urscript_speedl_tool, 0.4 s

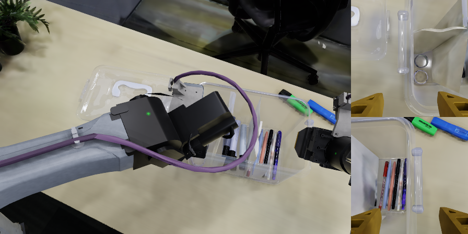R 295 534 224, 4 84 55, 98 8 -20, 52. L 20 532 252, 15 84 52, 98 -6 -19, 47. Camera 727, 0 88 47, 100 0 0

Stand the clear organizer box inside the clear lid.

speedl(in_tool([0.000, 0.009, 0.114, -0.03, 0.00, 0.05]), a=5) # right
rq_move(127) # right
speedl(in_tool([0.010, 0.009, 0.119, -0.06, 0.00, 0.07]), a=5) # left
rq_move(138) # left
